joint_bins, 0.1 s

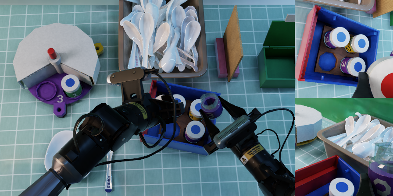R joints 25 86 -21 -10 -50 -4, 330 -112 169, 82 53 -20, 56 -81 16, 44. L joints -43 89 -80 -3 47 -45, 313 5 240, 42 -44 -79, -2 -88 48, 46. Camera 53 40 1034, 33 0 -94, -1 -100 0

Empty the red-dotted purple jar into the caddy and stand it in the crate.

119 133 120 132 138 147 0 128 128 128 128 128 128 2
